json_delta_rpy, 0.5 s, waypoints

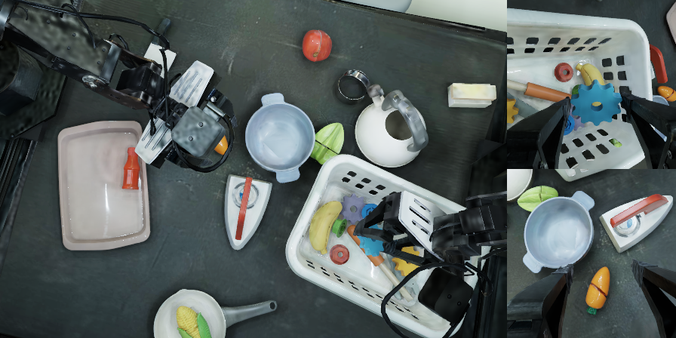R 40 -64 122, 10 61 -79, 91 -38 -17, 60. L 131 192 126, 30 -55 -78, -24 -84 49, 51. Camera 171 14 753, -16 -3 -99, -23 97 1

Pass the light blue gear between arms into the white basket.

{"right": {"position": {"x": -18.7, "y": -12.5, "z": -30.5}, "rotation": {"roll": -17.5, "pitch": 5.8, "yaw": -9.1}}, "left": {"position": {"x": 14.5, "y": 35.6, "z": -33.3}, "rotation": {"roll": 17.1, "pitch": 8.9, "yaw": 9.4}, "grip": 0.80}}
